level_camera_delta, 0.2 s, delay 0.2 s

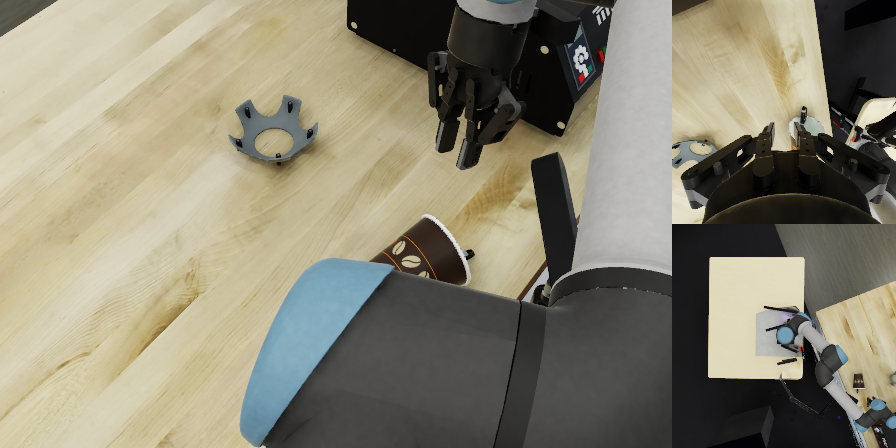R 137 656 615, -14 95 -28, 53 -17 -83, 30. Camera 773, 0 79 61, 100 -1 0

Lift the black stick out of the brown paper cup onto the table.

R504531472502499496499
